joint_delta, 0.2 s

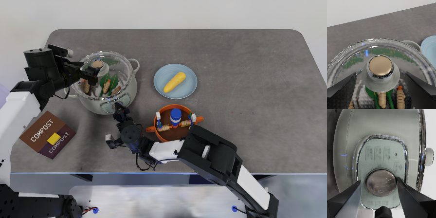R joints 64 134 74 54 35 -85, 355 172 84, 88 46 -13, 13 5 99, 45. L joints 2 85 67 -14 20 13, 448 254 217, 78 -33 -53, -38 -92 1, 63. Camera -3 3 739, 47 0 -88, -2 -100 0

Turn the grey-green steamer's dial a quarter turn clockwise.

R500501500507501496488 L500500500500500500502
